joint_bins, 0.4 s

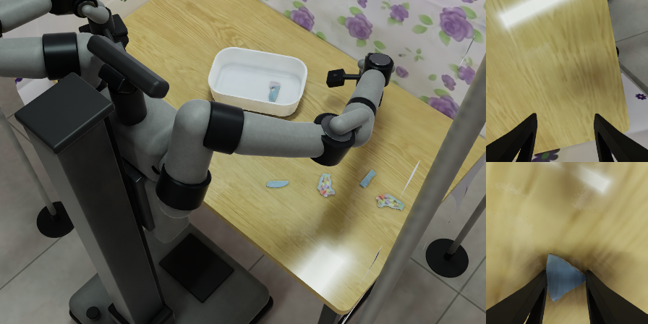R joints -63 36 -58 -67 -18 -9 -77, 594 -211 12, 1 0 -100, 87 49 1, 33. L joints -89 135 -87 -146 -8 -18 -78, 198 310 146, 0 0 -100, -94 34 0, 50. Torso joints 469. Base. Camera -359 -639 1260, 41 37 -84, 67 -74 0

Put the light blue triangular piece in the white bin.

125 132 124 118 134 135 127 81 128 128 128 128 128 128 128 142 128 128 128 128
